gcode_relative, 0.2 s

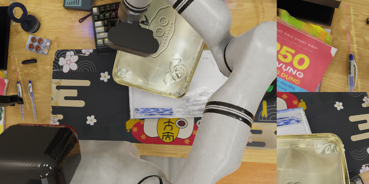R 345 -51 157, -11 35 -93, 23 92 32, 2. L 178 327 35, 0 0 -100, 21 -98 0, 24. Camera 141 -208 854, 8 16 -98, 1 -99 -16

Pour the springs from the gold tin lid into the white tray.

T1 G91 G1 X0.6 Y-5.9 Z4.2 A1.2 B-1.9 C2.5 S0.0
T2 G91 G1 X0.0 Y0.0 Z0.0 A0.0 B0.0 C0.0 S24.3
